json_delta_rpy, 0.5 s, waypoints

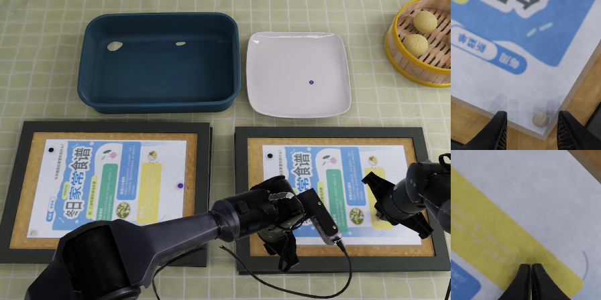R 253 -309 43, 9 0 -100, -72 -69 -6, 0. L 199 -90 50, 3 -6 -100, -89 -45 0, 30. Camera 3 -7 866, 41 1 -91, 2 -100 0

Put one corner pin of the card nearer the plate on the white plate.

{"right": {"position": {"x": 0.1, "y": -0.3, "z": -7.1}, "rotation": {"roll": 0.4, "pitch": 0.6, "yaw": -1.1}}, "left": {"position": {"x": -3.9, "y": -1.5, "z": 10.5}, "rotation": {"roll": -0.5, "pitch": -0.7, "yaw": -0.5}, "grip": 0.32}}
